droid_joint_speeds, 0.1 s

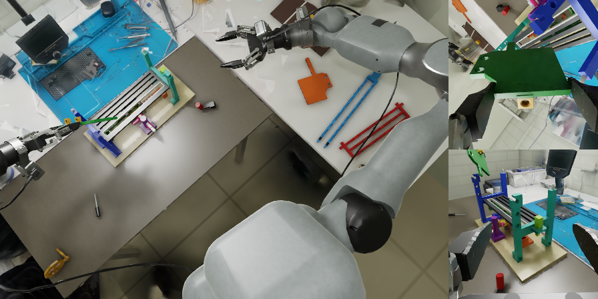R joints -116 -22 53 84 101 27 -59, 529 -235 212, 39 90 -17, 92 -40 -1, 80. L joints 104 37 -60 -83 63 -44 -49, 539 194 261, 21 -80 -56, 52 58 -63, 68. Camera 98 34 1074, 22 -14 -96, -55 -84 0

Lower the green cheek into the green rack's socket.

[0.00, 0.00, 0.00, 0.00, 0.00, 0.00, 0.00, 0.21, -0.04, 0.65, 0.04, 0.27, 0.77, 0.24, -0.54, 0.72]
